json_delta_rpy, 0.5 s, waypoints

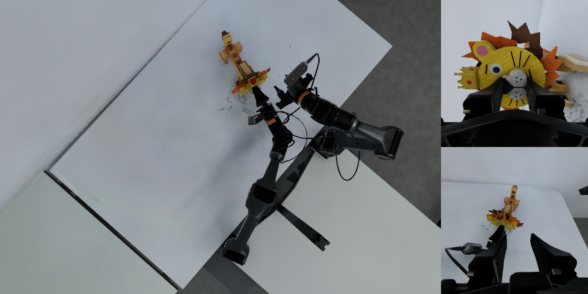R 301 -285 287, 66 -16 -74, -8 -99 14, 47. L 364 -245 123, 94 -34 0, -5 -15 -99, 34. Camera 284 52 1340, 3 -3 -100, -75 -66 0

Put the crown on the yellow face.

{"right": {"position": {"x": -16.5, "y": -5.1, "z": -11.5}, "rotation": {"roll": -1.3, "pitch": 0.0, "yaw": 5.0}, "grip": 0.48}, "left": {"position": {"x": 0.2, "y": 0.2, "z": -0.1}, "grip": 0.00}}
